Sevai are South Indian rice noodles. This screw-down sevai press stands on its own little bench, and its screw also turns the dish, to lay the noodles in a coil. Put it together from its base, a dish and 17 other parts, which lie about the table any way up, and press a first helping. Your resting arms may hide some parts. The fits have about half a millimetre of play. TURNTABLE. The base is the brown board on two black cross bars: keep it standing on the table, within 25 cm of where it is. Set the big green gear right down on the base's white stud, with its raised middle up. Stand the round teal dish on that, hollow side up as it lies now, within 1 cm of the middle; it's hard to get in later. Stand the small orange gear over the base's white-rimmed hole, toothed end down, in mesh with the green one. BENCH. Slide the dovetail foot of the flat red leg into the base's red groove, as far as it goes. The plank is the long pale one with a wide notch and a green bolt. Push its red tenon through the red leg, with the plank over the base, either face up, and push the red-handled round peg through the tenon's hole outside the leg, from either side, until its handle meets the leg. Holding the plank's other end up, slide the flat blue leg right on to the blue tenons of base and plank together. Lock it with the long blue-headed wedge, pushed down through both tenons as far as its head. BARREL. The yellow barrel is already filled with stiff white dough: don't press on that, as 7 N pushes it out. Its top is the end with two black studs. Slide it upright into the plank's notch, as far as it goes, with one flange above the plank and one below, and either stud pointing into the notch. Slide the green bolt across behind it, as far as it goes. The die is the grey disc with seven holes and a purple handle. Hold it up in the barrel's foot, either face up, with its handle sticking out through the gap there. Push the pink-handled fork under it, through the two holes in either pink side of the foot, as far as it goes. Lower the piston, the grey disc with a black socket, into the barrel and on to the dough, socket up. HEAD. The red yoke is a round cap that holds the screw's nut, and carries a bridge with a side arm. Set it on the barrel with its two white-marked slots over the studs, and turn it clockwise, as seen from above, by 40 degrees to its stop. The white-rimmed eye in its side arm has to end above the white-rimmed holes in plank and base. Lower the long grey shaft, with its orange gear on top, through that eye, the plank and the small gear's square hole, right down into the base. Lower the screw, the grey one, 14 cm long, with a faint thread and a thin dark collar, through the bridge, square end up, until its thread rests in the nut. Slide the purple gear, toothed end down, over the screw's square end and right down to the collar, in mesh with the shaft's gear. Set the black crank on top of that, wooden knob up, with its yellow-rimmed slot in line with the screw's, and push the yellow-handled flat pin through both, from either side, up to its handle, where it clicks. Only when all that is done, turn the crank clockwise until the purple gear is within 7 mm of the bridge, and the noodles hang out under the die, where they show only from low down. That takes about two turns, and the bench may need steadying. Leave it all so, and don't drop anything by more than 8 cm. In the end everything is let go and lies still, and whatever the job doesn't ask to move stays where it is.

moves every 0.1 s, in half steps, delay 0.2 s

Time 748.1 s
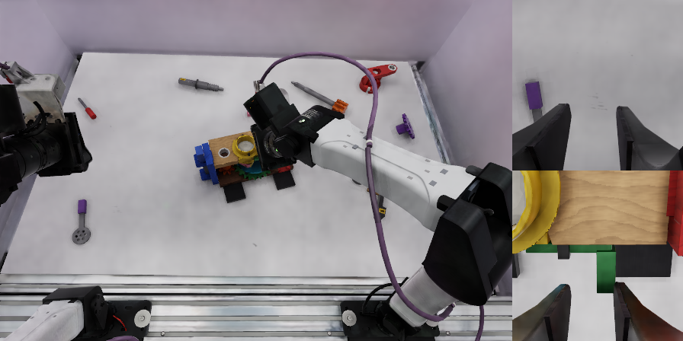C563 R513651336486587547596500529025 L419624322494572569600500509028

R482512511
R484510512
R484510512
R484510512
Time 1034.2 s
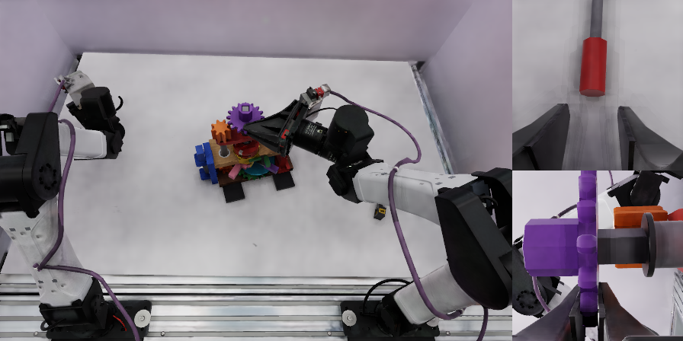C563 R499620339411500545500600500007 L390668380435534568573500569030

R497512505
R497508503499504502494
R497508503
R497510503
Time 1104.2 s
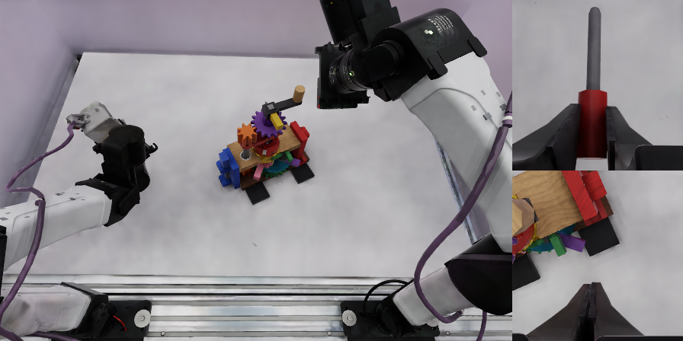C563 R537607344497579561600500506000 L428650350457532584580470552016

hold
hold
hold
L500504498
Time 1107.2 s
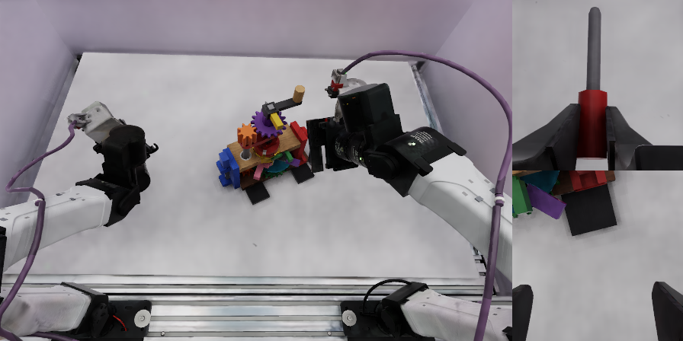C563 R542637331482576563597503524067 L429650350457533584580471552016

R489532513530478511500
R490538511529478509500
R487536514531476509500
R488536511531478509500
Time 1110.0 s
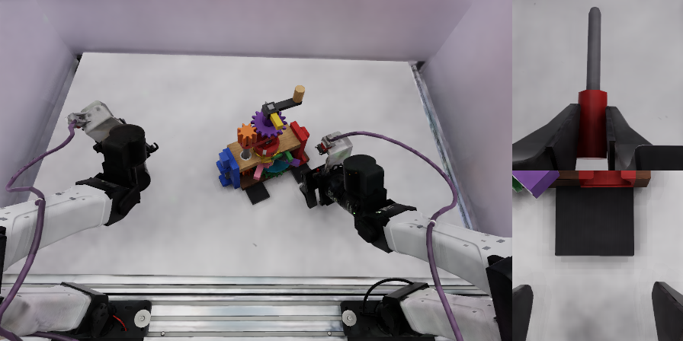C563 R541667332462557572589501546067 L429650350457532584580471552016

R495510514
R489518523500502500500
R490518525
R487508530
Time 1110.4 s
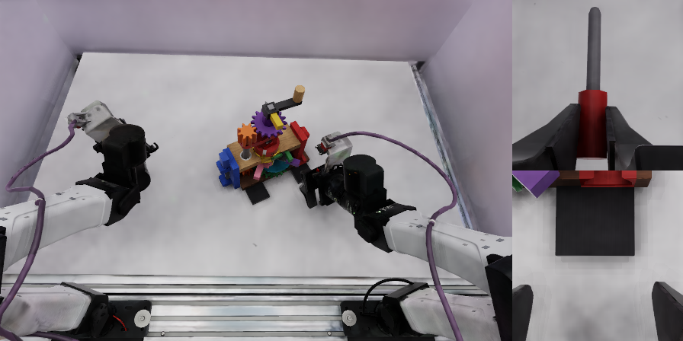C563 R541668332462558572589501546067 L429650350457532584580471552016

R484494535509502502500
R482490537509502502500
R485494532509502502500
R490496527506502501500
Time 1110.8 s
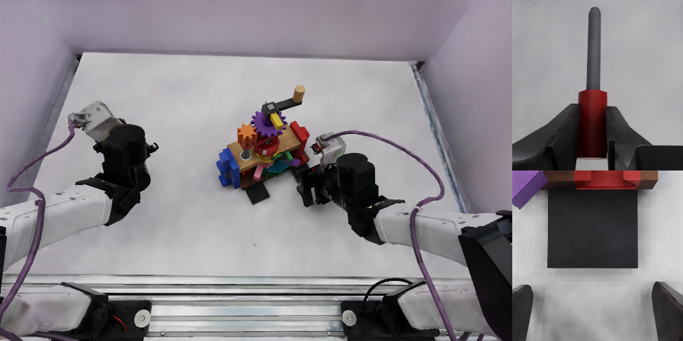C563 R540672334462560571589502546067 L429650350457532584580471552016

R490498525506502501500
R488498526
R489500521
R493500514
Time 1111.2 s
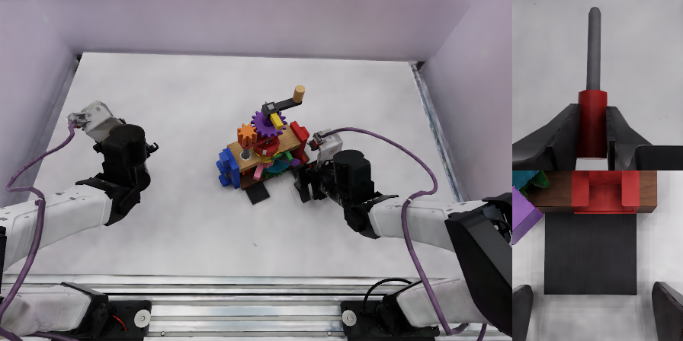C563 R539673337462558572589501546067 L429650350457532584580471552016

R496500507
R497500503500502500460
R497500503500502500460
R497500503500502500460
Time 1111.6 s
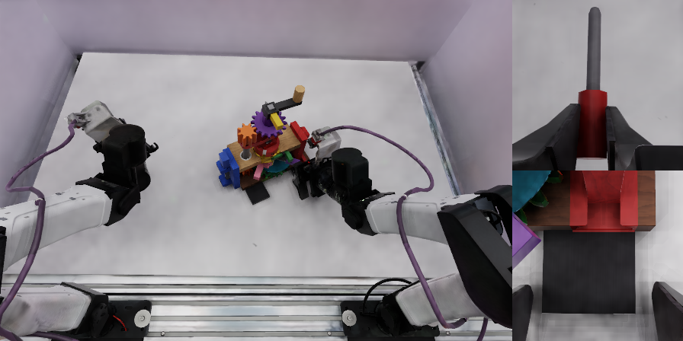C563 R538673339461557572589501546062 L429650350457532584580471552016

R499500504500504498460
R499500504500504498460
R501500504500504498460
R501500504
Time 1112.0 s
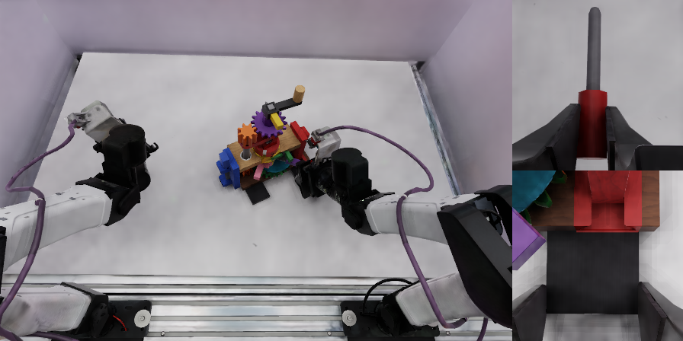C563 R538673339461557572588502547050 L429649350457532584580470552016

hold
R501500504
hold
hold
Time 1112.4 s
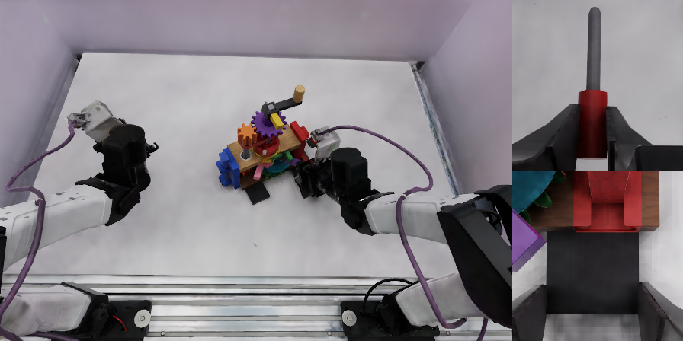C563 R538673339461557572589501546050 L429649350457532584580470552016

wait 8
R501500504500510500490
R500500502500518500490
R491502496500522500490
R484502492498524500490
R476502487499524502490
R471502482499524502490
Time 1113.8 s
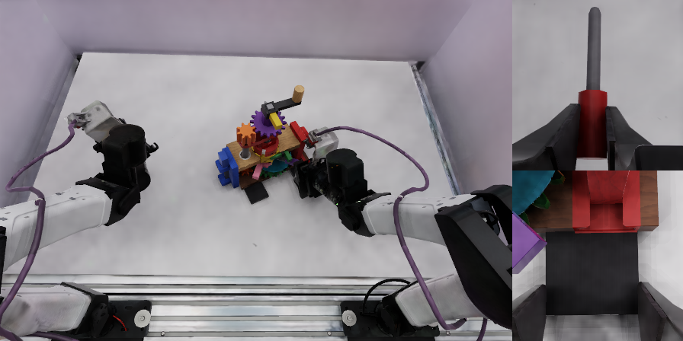C563 R537673339465557574591500542050 L429649350457532584580470552016

R468502479499522502490
R464504478497522503490
R461504477497520503490
R461504477495518503490
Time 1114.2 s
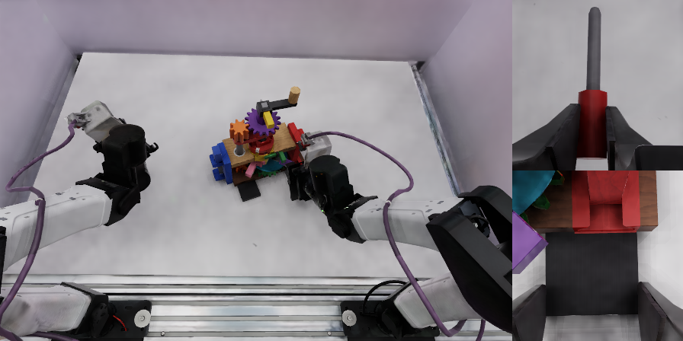C563 R533672337474557578595499532050 L429649350457532584580470552016

R500500500500500500490
R500500500
R509498504
R516498506500494500490
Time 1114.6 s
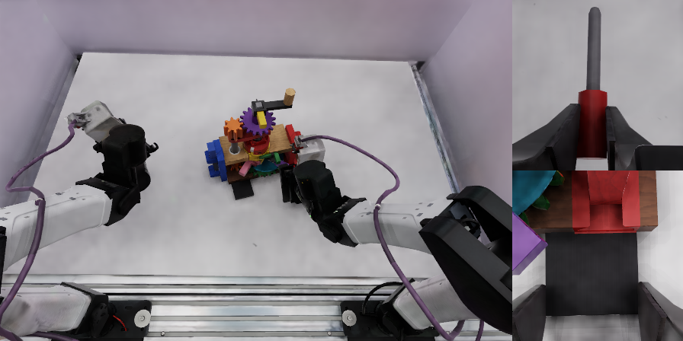C563 R530672335480557580597498526050 L429649350457532584580470552016

R514498505500494500490
R511498503500494500490
R509500502
R501500498500500500490
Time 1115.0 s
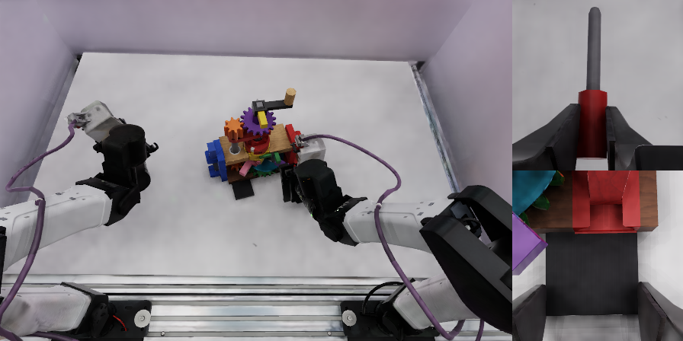C563 R530672336478557579596499527050 L429649350457532584580470552016

R497500497500502500490
hold
hold
hold
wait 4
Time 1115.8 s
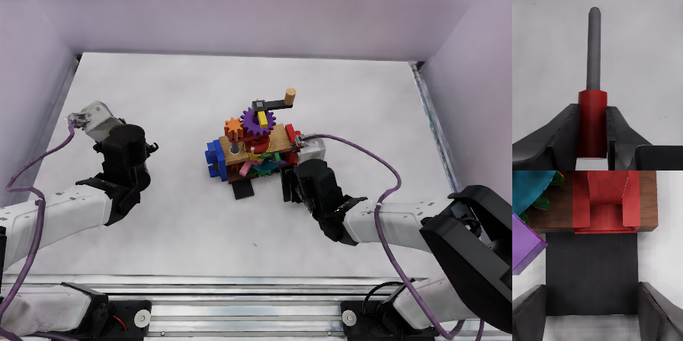C563 R530672336478557579596499527050 L429649350457532584580470552016

hold
R502500500500502500514 L516498490503502497490
R502500500500500500514 L530496480503502495490
R502500500500500500514 L552492460506504490490
L562488443505504488490
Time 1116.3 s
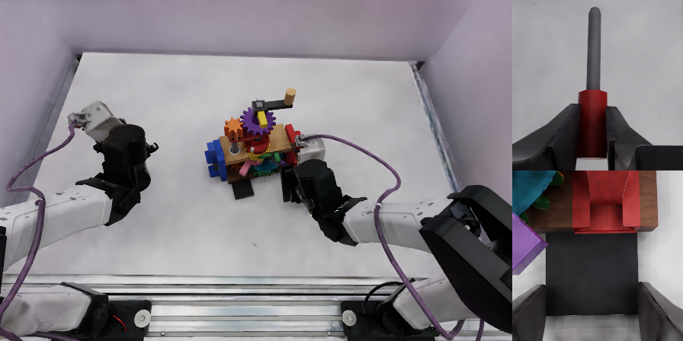C563 R530672336479557580596499527056 L430649350458532585580470551016

L551490438505500488490
R507500488496500499500 L540496426501498489490
R513496476 L532506420500496492490
R518494465493500498500 L534510411496496493490
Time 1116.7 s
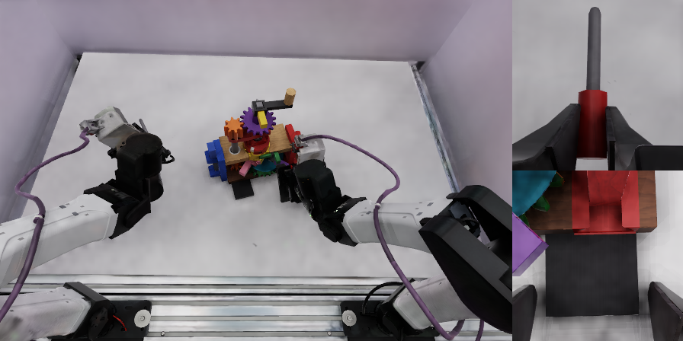C563 R530672336479557580597498526063 L442645346465529589581462544016

R518488454493498498500 L535506407498496492490
R516490447493496496500 L528506406498496490490
R515496443491492496500 L522506406498494492490
R520500454490492494500 L516506405498494492490
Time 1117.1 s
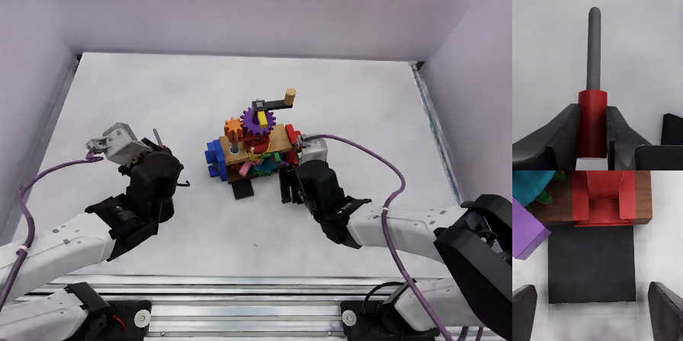C563 R531669334479557580596499526063 L453642335472529591580454539016

R525500467488494495500 L512504406499494494490
R523498476489492497500 L510498409500494492490
R528498487487490497500 L515484418503494489490
R531494499487490499500 L518480421507496488490
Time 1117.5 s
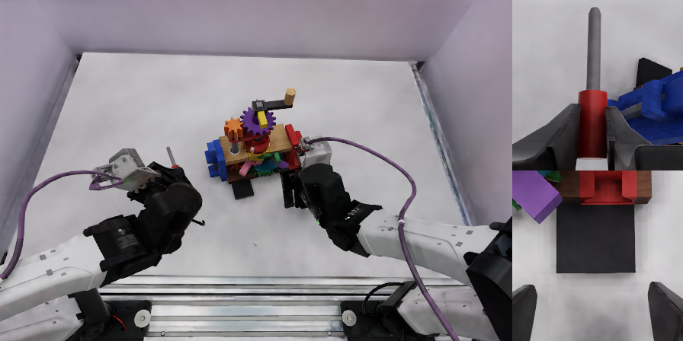C563 R532666330478558579596499528063 L461641322478531593578448535016

R530490505487488499500 L517480428509496487490
R521482511489486499460 L527488444510496489490
R516476515490484500460 L536494462512498491490
R514476515490484500460 L544496477512498491490
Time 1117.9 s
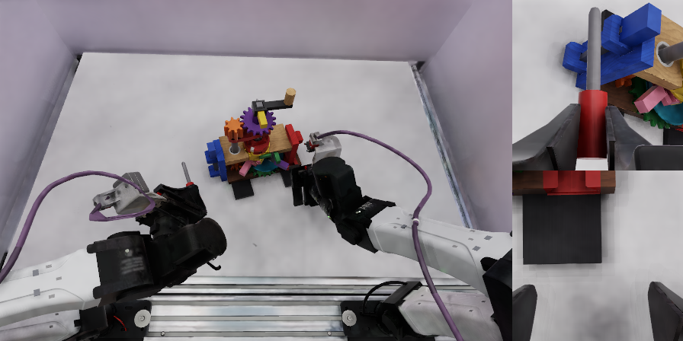C563 R537666331479562576596500527058 L471637310487531594572437530016

R516478515490484500474 L552498493514500490490
R517480512490484500479 L562496507514500490490
R517482512488484501493 L570500518514500490490
R516484508486482501500 L578500524514502490490
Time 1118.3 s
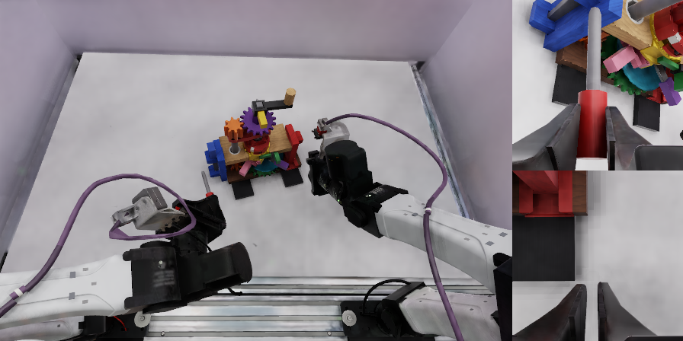C563 R541662335478564573596501528004 L482638307491530595567431527016

R516488504484482502500 L583500527513502493490
R515496501480480503500 L583500529511504495490
R512502497474478502500 L582502531511502495490
R510506498468476504500 L580506534510502498490
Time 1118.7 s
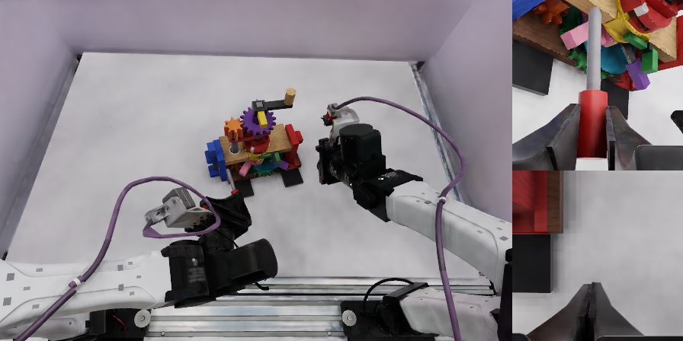C563 R545658340476566571595503530000 L495640310496527596562425524016

R507504496466474504500 L578510532508504498490
R509494512464476511500 L570510532506502499490
R511486526460478514500 L562510532
R508482531461480516500 L550510527502502501490
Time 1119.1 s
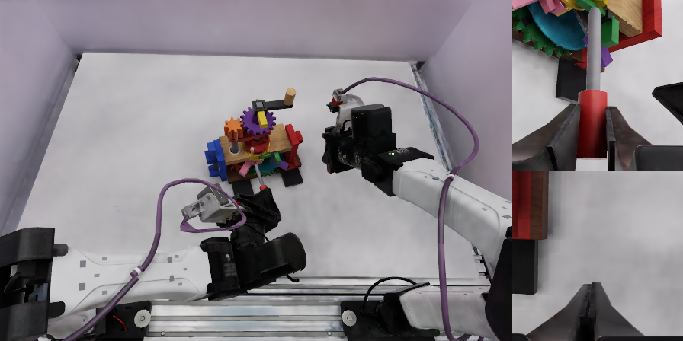C563 R548657344472573563594507533000 L510642313500523597559422519016

R498482533460482520500 L543512522
R489484530455480526500 L536516520501502506490
R485492514459482525500 L525514517501502506490
R474496519458484529500 L527516518499502506490
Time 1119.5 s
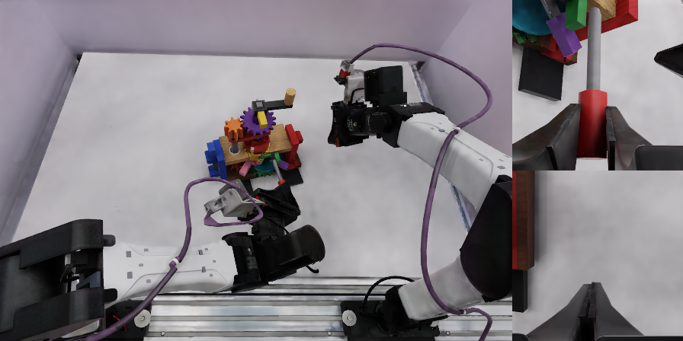C563 R551652356466579552592517534000 L519643317501521598556419517016

R462500513453484534500 L530518519499502506490
R437502522454486538500 L541520525499502506490
R422510519455488542500 L546524526499502506490
R428516493458490537500 L534524522498502509490
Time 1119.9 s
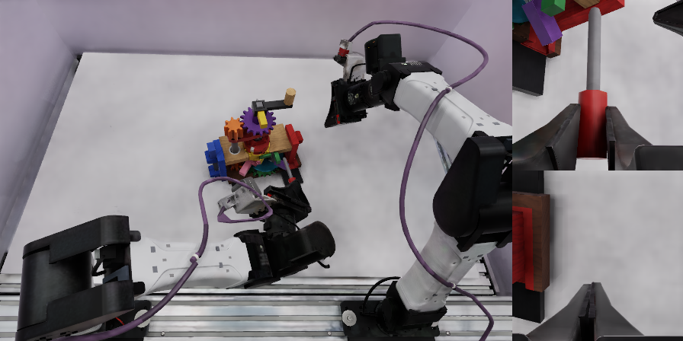C563 R549650367457581539589531534000 L525644319503520598555418516016

R421516489462494536500 L537526526500502508490
R409514491468494537500 L543526531499502506490
R397514499470494538500 L552532537499502506490
R392524498474492535500 L528532540498502509490
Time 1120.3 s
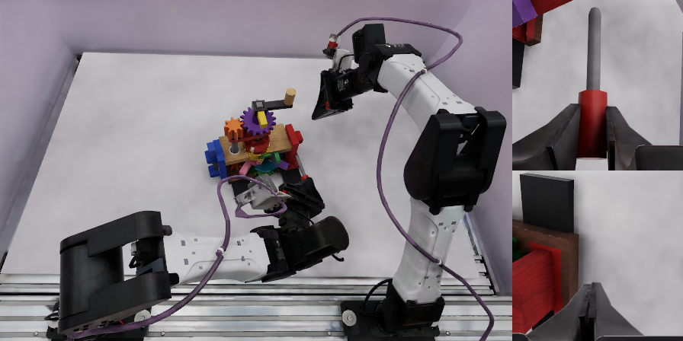C563 R541654373446580527584546530000 L533647322504520598554417515016

R397534492475492533500 L498528544498502509490
R404536489479492530500 L476520545499500511490
R425540488483494525500 L476514535498500509490
R446536489489494521500 L480522517497502511490
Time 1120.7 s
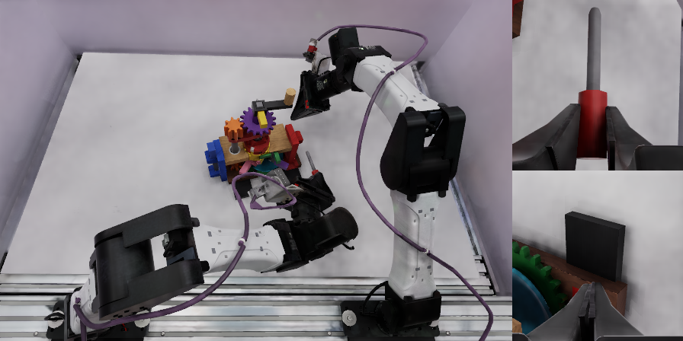C563 R528660376438576519578557526000 L539650328504519598553416514016

R465526490492494518500 L485526499497504513490
R478526487494496516500 L486528495498504515490
R484532483493494514500 L484528496498502515490
R485536479491494513500 L484526496496502516490
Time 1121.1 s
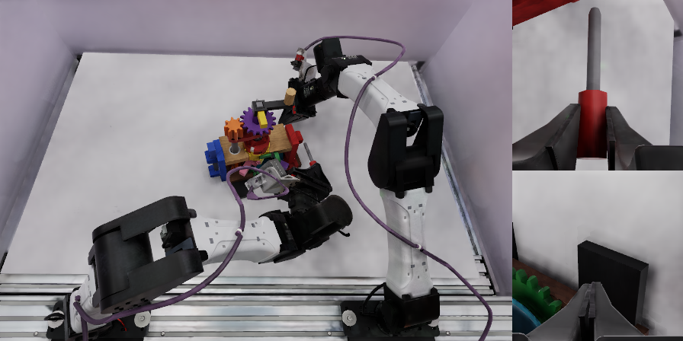C563 R521666376435574516575561525000 L538648332504518598551415514016

R486532477491494513500 L486524495495502514490
R486530475491494513500 L491518496496502509490
R487528472488494511500 L493512498498500507490
R487524472488494511500 L496506499
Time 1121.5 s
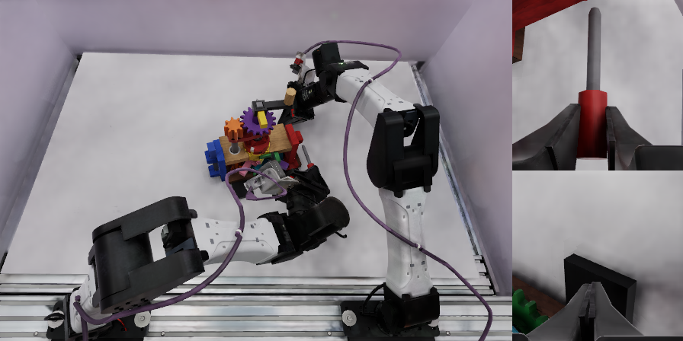C563 R521670377434574517575561525000 L537651331504519598554417514016

R487524474488494511500
R487522472488494511500
R489522472488494511500
R488522470488494511500 L500494502
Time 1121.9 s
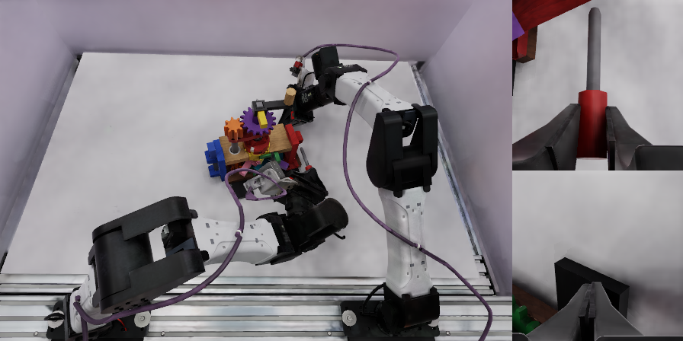C563 R521672377434573516575562525000 L536652331504521598557419515016

R490522469488494509500 L500494502
R492522469487494507500 L500494502
R492524469487494507500 L500494502
R495522470487494505500 L500494502
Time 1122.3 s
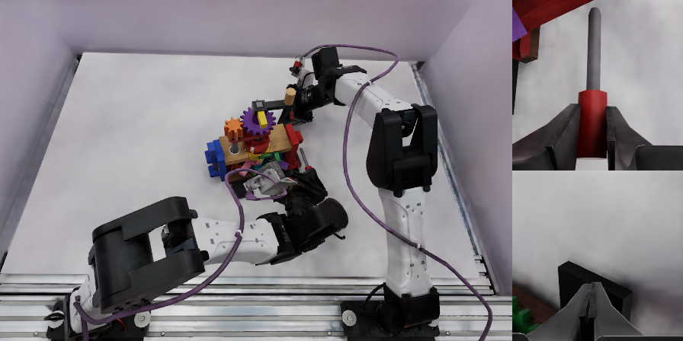C563 R520672377432572517573563525000 L536653331504521598557419515016

R498522474488496503500 L500494502
R502522477489496499500 L500494502
R503522481491498496500 L500494502
R504520483491498496500 L500494502
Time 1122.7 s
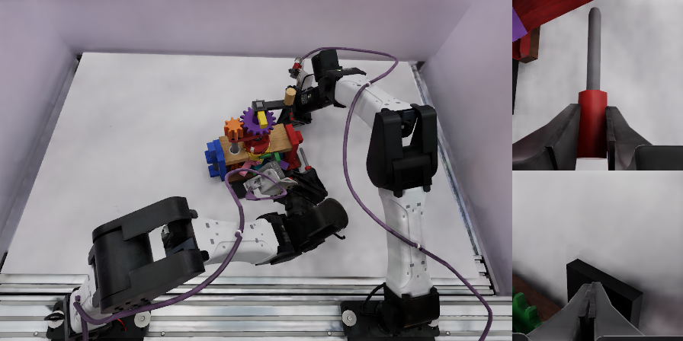C563 R519672375429569514570567525000 L536653331504521598557419515016

R504520483491498496500 L500494502
R504520484493498496500 L500494502
R504520484493498496500 L500494502
R505520488495500495500 L500494502
R505520488495500495500 L500496502
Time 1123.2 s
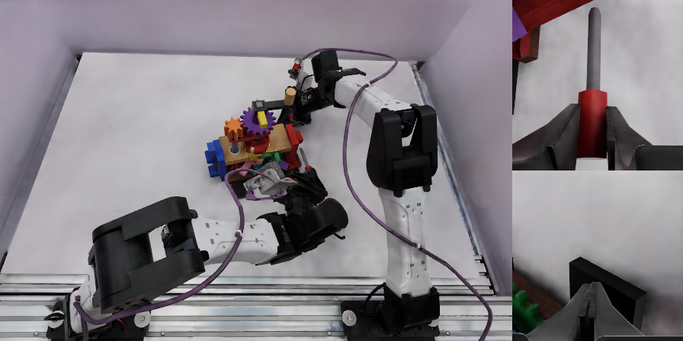C563 R519672375428568514569568525000 L536653331504521598557419515016

R505520488495500495500 L500496502
R506518490494500493500 L500496502
R506518492494500493500 L500496502
R506518492494500493500 L500496502
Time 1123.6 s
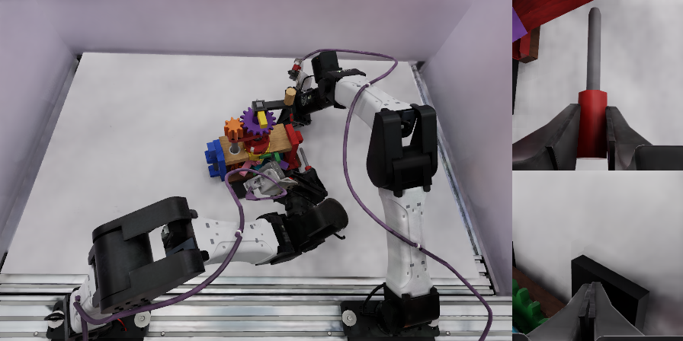C563 R518672374427568513568569525000 L536653331504521598557419515016

R506518492494500493500 L500496502
R506518492494500493500 L500496502
R506518492494500493500
R506518492494502493500
R506518492496502493500
R506518492496502493500
R506518492494500493500 L499496502
R506518492494502493500 L496496507
R506518492496502493500 L493496512
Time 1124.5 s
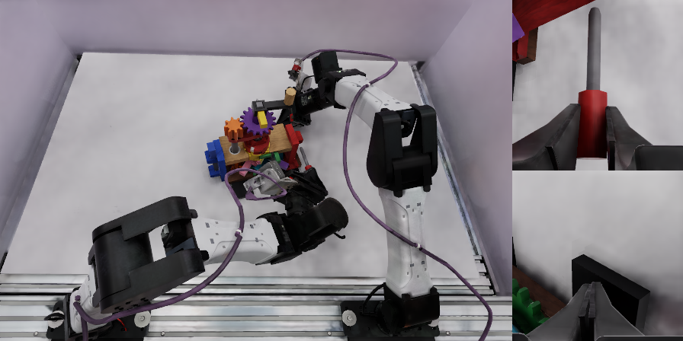C563 R518672374427567512568569525000 L536652331504521598557419515016

R507518494496502493500 L491498515500498500490
R506518492496500493500 L493500512
R506518492494502493500 L497500505
R506518492494502493500
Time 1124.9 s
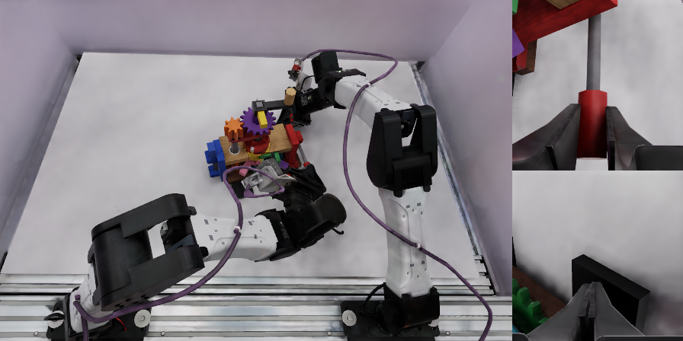C563 R518672374427567512568569525000 L535652333502520598555418515016

R506518492494502493500
R506518492494500493500
R506518492496500493500
R506518492496502493500
R506518492496502493500
R506518492494502493500
R506518492494502493500
R506518492496502493500
R506518492496502493500
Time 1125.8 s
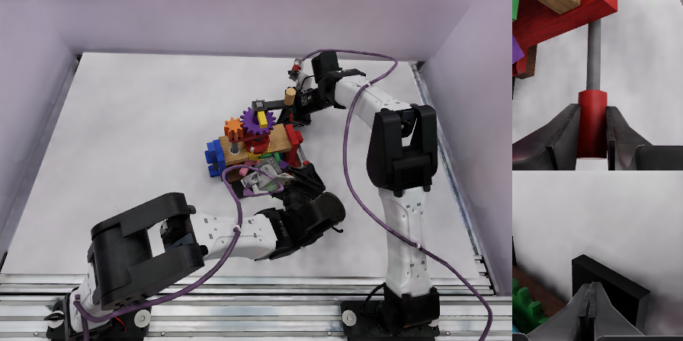C563 R518672374427567512568569525000 L535652334502520598556418516016

R507518494496502493500
R507518494496502493500
R507518494496502493500 L500500500
R506518492496502493500 L499500504498502500490
R507518494496502493500 L498500507
R507518494496502493500 L498498509
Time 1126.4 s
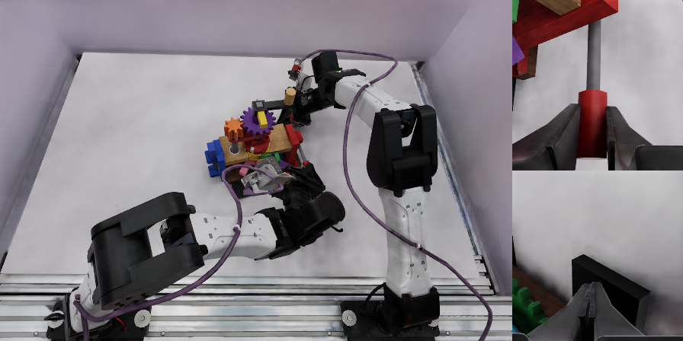C563 R518672374427567512568569525000 L534652334502520598556419516016

R506518492494502493500 L497498511
R506518492496500493500 L495496512
R506518492496500493500 L496496509
R507518494496502493500 L497496505
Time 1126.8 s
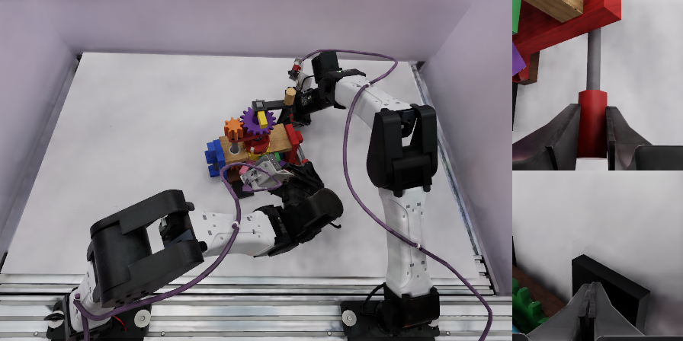C563 R518672374427567512568569525000 L534652335503521598557419516016

R507518494496502493500 L499498502
R507518494496502493500
R507518494496502493500
R506518492496502493500
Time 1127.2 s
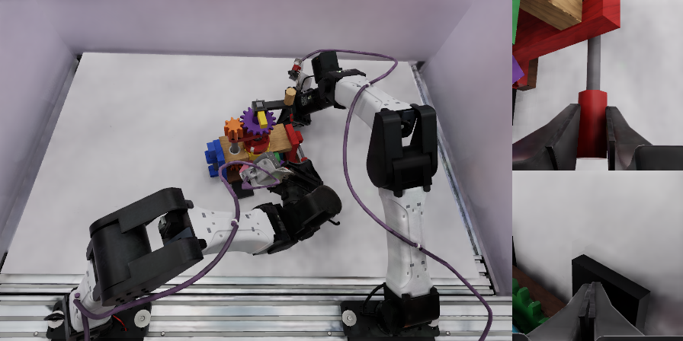C563 R518672374427567512568569525000 L534652337503521598557419516016

R506518492496502493500
R507518494496502493500
R506518492496502493500
R506518492496502493500
R506518492496502493500
R506518492496502493500
R506518492496502493500
R506518492496502493500 L499498506
R507518494496502493500 L499500513500502500490
R506518492496502493500 L497500519
R507518494496502491500 L495500522
R507518494496502491500 L496500524
R506518492496502493500 L497500521
R507518494496502493500 L496500526
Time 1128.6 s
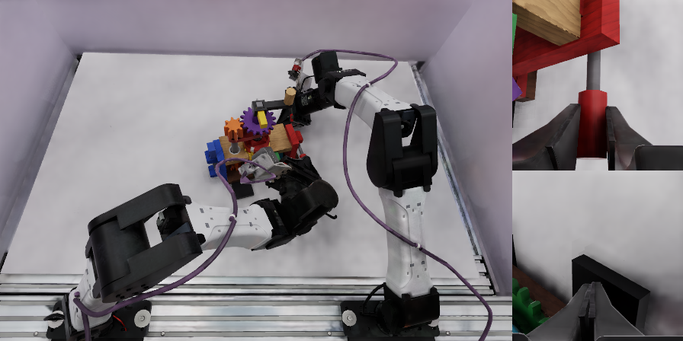C563 R518672374427567512568569525000 L533652339504522598557420516016

R506518492496502493500 L495498530
R506518492496502493500 L494498532
R506518492496502491500 L490498535
R506518492496502491500 L489498540501498494490
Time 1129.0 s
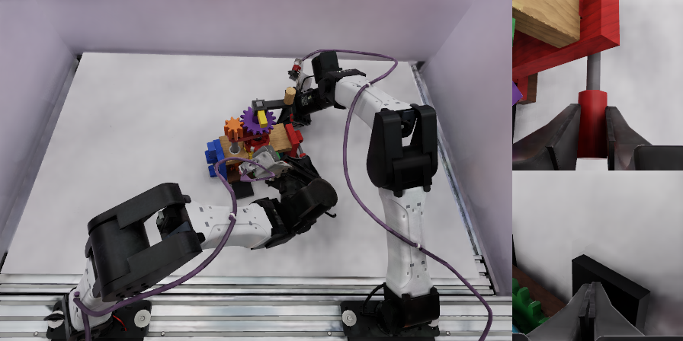C563 R518672374427567512568569525000 L533652339504522597559421515015

R507518494496502491500 L487498540501496494490
R507518494496502493500 L488498536501496494490
R507518494496502493500 L490498527501496496490
R506518492496502491500 L491498523501494496490
